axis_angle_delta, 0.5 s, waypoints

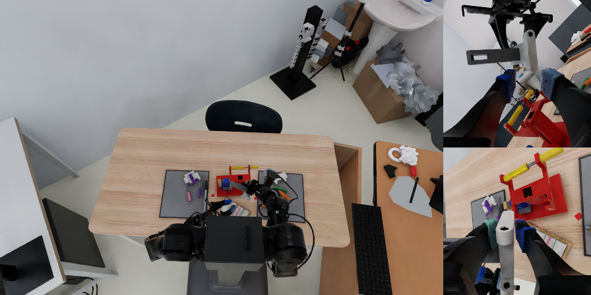R 265 -77 234, 63 40 -67, -11 -81 -58, 14. L 190 1 195, 40 -84 37, -45 -53 -72, 27. Camera -111 17 1246, 47 2 -88, 2 -100 -2

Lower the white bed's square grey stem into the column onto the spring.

right position: -0.6 -0.6 -0.8; rotation: 0.75 0.56 -0.35 11.0; gripper: 0.0
left position: 0.1 -2.9 0.6; rotation: 0.04 -1.00 0.02 5.5; gripper: 2.6
